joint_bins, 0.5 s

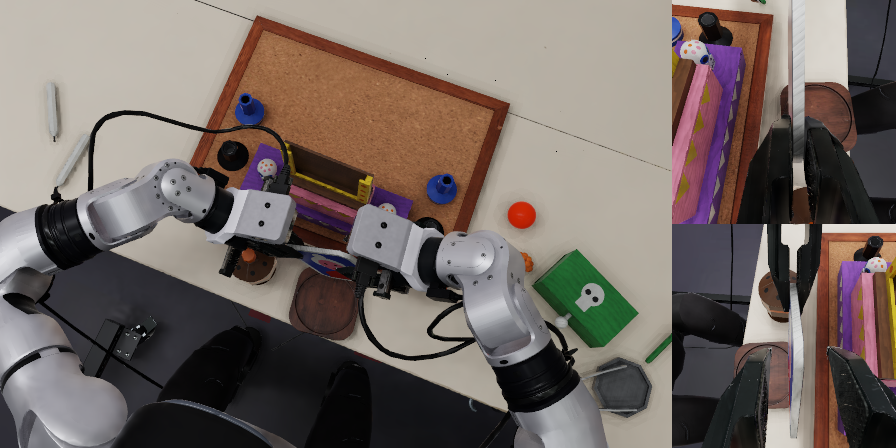R joints -75 -57 48 -8 49 41 63, 263 -15 169, -12 75 -65, 99 11 -6, 32. L joints -54 65 -40 -19 -51 42 -49, 253 47 127, 3 -76 -65, -99 -10 7, 6. Camera 147 -46 849, 21 8 -97, 37 -93 0

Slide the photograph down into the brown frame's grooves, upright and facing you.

130 137 131 126 127 131 117 101 128 128 128 128 128 128 128 0
